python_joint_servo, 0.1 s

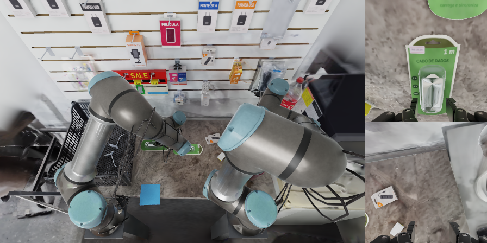R joints 58 -90 129 -134 -88 -202, 439 -410 291, 9 -1 -100, -18 -98 0, 52. L joints 43 -47 115 -134 -70 -141, 459 142 54, 0 51 -86, -100 0 0, 45. Camera -128 -32 1162, 55 0 -83, 0 -100 0
right.servo_j([1.013, -1.565, 2.250, -2.338, -1.535, -3.521])
right.gripper.move(0.052)
left.servo_j([0.752, -0.827, 2.001, -2.335, -1.214, -2.463])
left.gripper.move(0.045)

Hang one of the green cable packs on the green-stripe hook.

left.servo_j([0.750, -0.823, 1.999, -2.334, -1.215, -2.460])
left.gripper.move(0.044)
